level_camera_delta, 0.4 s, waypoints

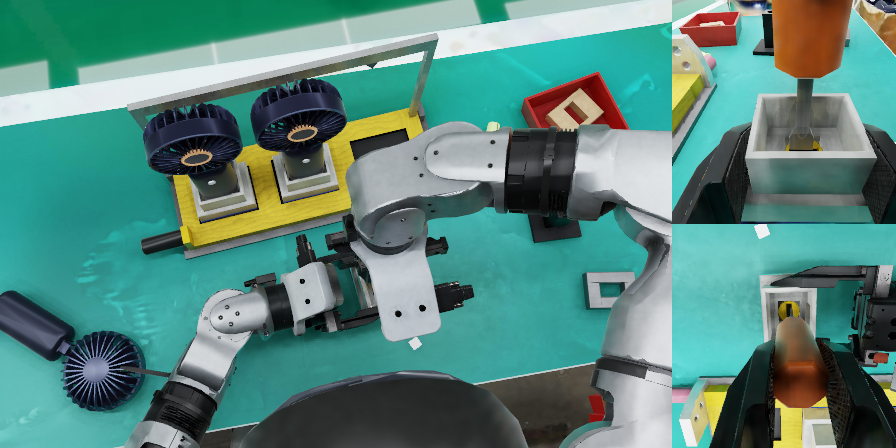R 48 617 111, 3 99 -16, -97 -1 -23, 22. L 53 692 112, 95 18 26, 26 1 -96, 49. Camera 731, 0 97 25, 100 0 0

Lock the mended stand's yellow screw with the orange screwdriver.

R500508498499499500478 L500500499500500500459
